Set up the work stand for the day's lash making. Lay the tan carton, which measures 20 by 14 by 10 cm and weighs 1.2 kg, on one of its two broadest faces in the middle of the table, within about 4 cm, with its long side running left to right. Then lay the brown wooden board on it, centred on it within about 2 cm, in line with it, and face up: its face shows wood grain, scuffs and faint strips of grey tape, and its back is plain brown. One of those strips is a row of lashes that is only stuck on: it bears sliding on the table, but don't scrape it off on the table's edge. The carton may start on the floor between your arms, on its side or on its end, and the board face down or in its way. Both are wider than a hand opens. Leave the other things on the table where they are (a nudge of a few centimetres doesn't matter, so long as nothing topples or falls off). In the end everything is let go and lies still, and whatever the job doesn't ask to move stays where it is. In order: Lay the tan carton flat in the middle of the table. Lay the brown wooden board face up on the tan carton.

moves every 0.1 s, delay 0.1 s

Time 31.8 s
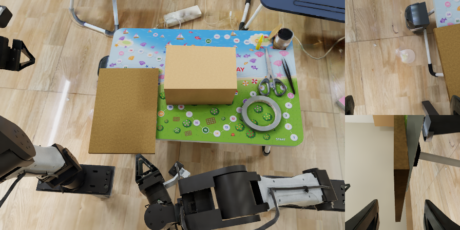C567 R467688296454506589504600496045 L397634345513590542598495479090

L501502499
L501502499
L501502499
hold
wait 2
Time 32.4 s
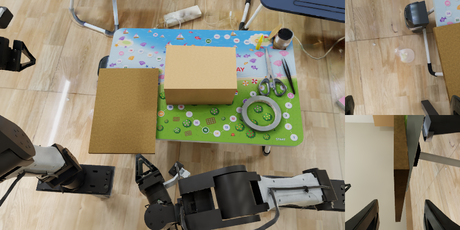C567 R467688296454506589505600496045 L397635344514590541598495479090

hold
R496500502500498499500
R492500504500497499500
R486500511500496498500
R481500518500497498500
R481500523500498500500
R483502523500500499500
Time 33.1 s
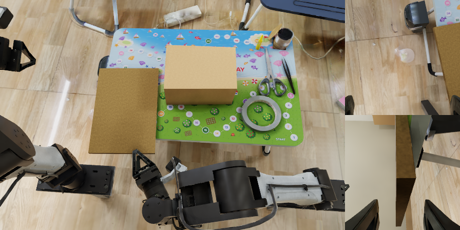C567 R463688301453506588504600496045 L397635344514590541598495479090

R489503516500500499460
R493501510500500500460
R495501504500499500475
R497502502500499499490
